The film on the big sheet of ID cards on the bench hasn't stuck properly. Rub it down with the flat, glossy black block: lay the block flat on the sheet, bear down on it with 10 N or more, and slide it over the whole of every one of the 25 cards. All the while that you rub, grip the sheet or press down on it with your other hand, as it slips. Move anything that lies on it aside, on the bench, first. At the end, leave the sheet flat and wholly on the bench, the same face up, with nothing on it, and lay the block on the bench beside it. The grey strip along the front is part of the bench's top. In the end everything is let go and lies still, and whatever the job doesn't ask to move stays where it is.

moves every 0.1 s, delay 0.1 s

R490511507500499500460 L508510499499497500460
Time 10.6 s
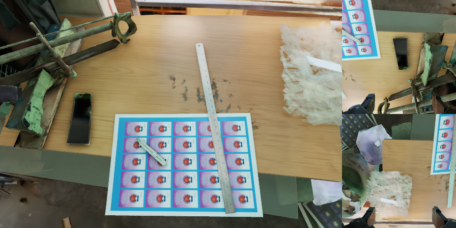C567 R605599290505588548401500510088 L411602312503590544401499510087

R480523513500498500460 L515520498498494499460
R464541524500497500460 L528538496497488499460
R451556532500496500490 L538552495496483498490
R441567539501496500464 L546563494495480498463
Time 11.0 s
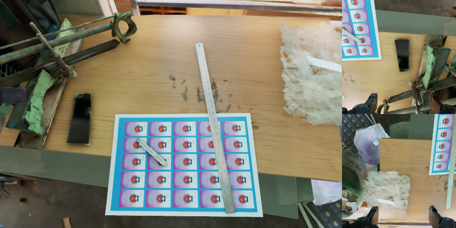C567 R601604293504588548400500509072 L415607312502590543400499505074

R435573542501495500480 L552570493495477497477
R432577544501495500494 L555573492495476497491
R430578544501495500500 L556576492494476497500
R429579544501495500500 L557577492494476498500
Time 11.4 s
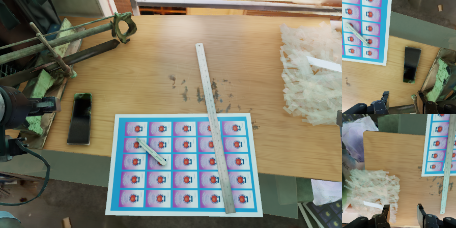C567 R586621303502587549400500505045 L427623311496592538401501487045

R429579544500495500500 L557577492494476498500
R428579544500495500500 L557577491494476498500
R428580544500495500500 L557577491494475498500
R428580544501495500500 L556577491494475497500
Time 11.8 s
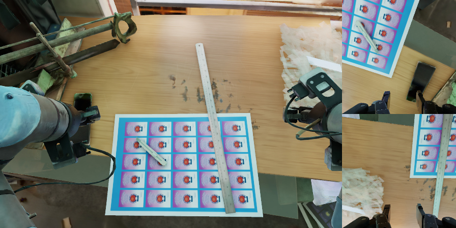C567 R570640314500587549400500501044 L440641309491594532405502468044

R429580544501495500500 L556578491494475497500
R429580543501495500500 L556578491494475497500
R429580543501495500500 L557578491494475497500
R429580543501495500500 L556577491494476498500
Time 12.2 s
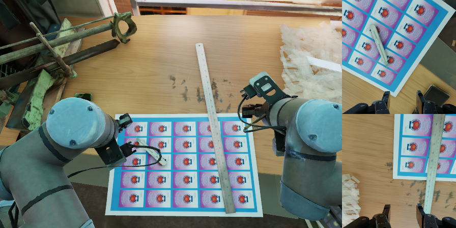C567 R553659325498587549400500497044 L454660307488596525414502449044

R429579545501495500500 L556577491494476498500
R436572540501495500500 L550568492495479498500
R443564536500496500500 L544560492495481498500
R459546526500497500500 L531543494497486499500
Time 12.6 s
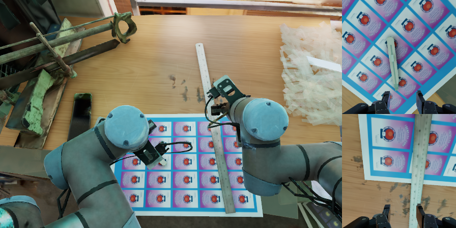C567 R537677336496587549400500492044 L467677305485597518426501433044

R474530517 L520527496498491499500
R485516509 L512515498499495499500
R493508505 L507507499
R496503503 L504503500
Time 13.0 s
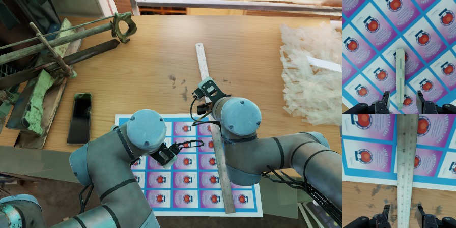C567 R529686341495587549400500490044 L473686304484598514432500427044

R498501502 L502501500
hold
hold
hold
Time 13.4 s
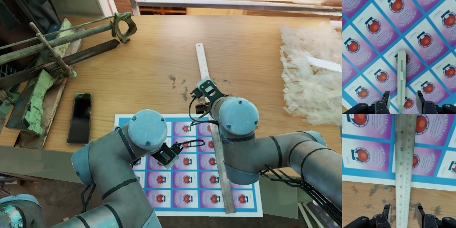C567 R528687341495587549400500490044 L474686304485598514433500426044

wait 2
R501512500 L500511501
R502524501 L500523502500499500500
R502532500 L500531502
R502536500 L499535501
R501530499 L499529500
R501523499 L498522500
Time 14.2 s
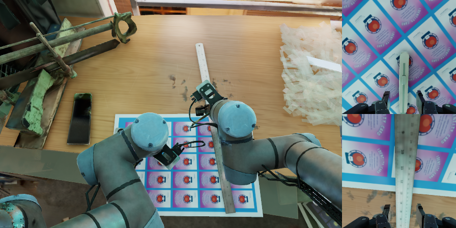C567 R528693342495587550400500490044 L474692305485598514433500426044

R500515499 L498515499
R500509499 L498509499
R500506499 L498505499
R500504499 L499503499
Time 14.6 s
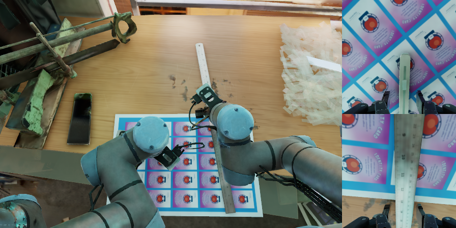C567 R528697342495587550400500490044 L474696305485598514433500426044

R500503499 L499502500
R500502499 L499502500
hold
hold
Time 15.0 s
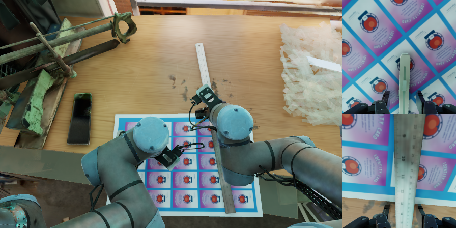C567 R528698342495587549400500490044 L474697305485598514433500426044

hold
hold
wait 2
R500499501500500500460 L500499499500500500460
R500499502500500500460 L500499499500500500460
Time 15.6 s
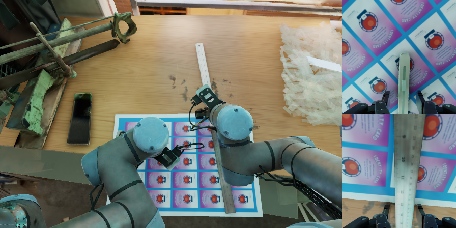C567 R528698341495587549400500490044 L474697305485598514433500426044

R500499502500500500460 L500499499500500500460
R500499502
R500499502501500500465 L500499500500500500463
R500499501501500500470 L500500500500500500477
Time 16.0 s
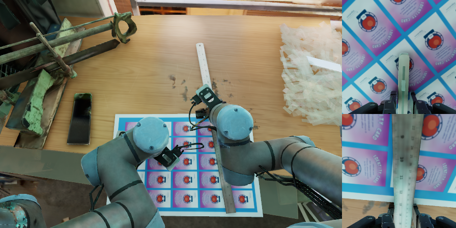C567 R528698341495587549400500490031 L474697304485598514433500426020

R500491501501500500470 L500492500500500500485
R500484501500500500470 L500485500500500500485
R500478500 L501478500500500500485
R500472500 L501473501
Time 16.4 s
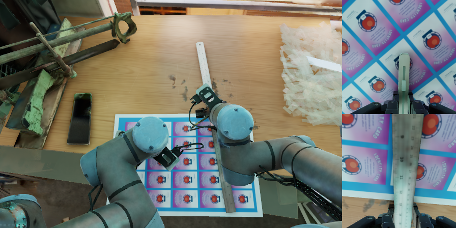C567 R528696342495587550400500490031 L473695304484598514433500426016

R500477500 L501478501
R500483500 L501484501
R500490500 L501491501
R500494500 L501495501
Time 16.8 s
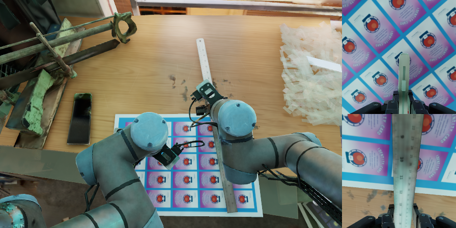C567 R528691342495587549400500490031 L473690304484598514433500426016

R500497500 L501498501
hold
hold
hold
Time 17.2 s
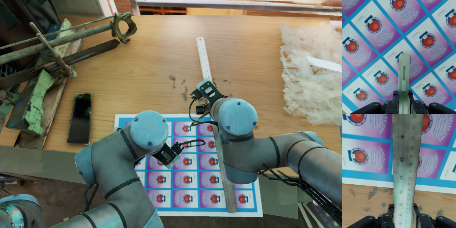C567 R528690342495587549400500490031 L474689304484598514433500426016

R500502500
R500502500
R500502500 L499502499
R500503500
R500502500
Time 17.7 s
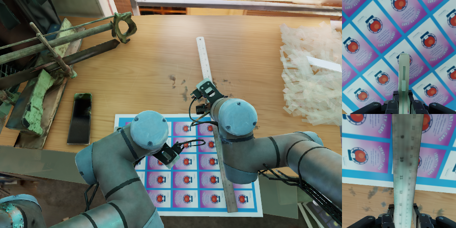C567 R528690342495587550400500490031 L474689305485598514433500425016

hold
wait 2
R512499500500501500490 L486499498500497500490
R524498500500502500490 L472498495500494500490
R544496500500504500490 L448496491500489500490
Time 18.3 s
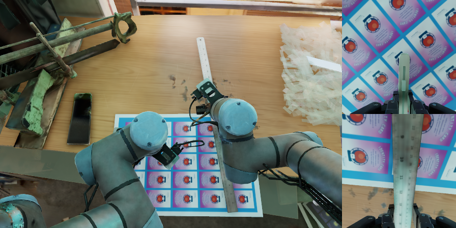C567 R529690342495587549400500491031 L473690304484598514434500425016

R560493500501505500490 L429495488500485500490
R573492500501506500490 L414495485500482500490
R582492500501507500490 L405495484500480500490
R587492499500508500490 L400495483500479500490
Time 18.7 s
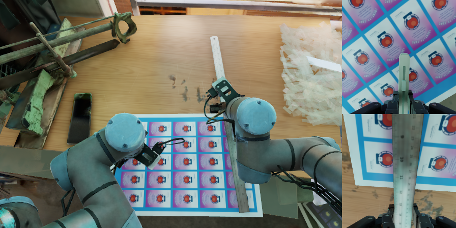C567 R542690342497587549400500494031 L457688302483598512442499419016

R589492499500508500490 L398495482500478500490
R584495499500508500490 L399496482500478500490
R578498499500507500490 L400496482501478500490
R559509499500505499490 L417505484501482500490
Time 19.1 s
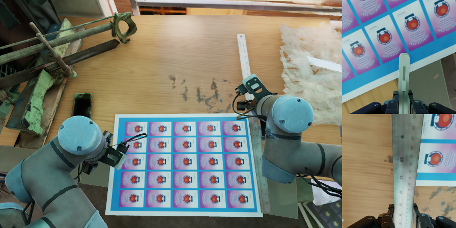C567 R563688342500587550400500501031 L433687298481598508457499410016

R542519499500504499490 L433515487500486500490
R525525499 L456525491500491500490
R513529499 L474532495500495500490
R506524499 L486529497
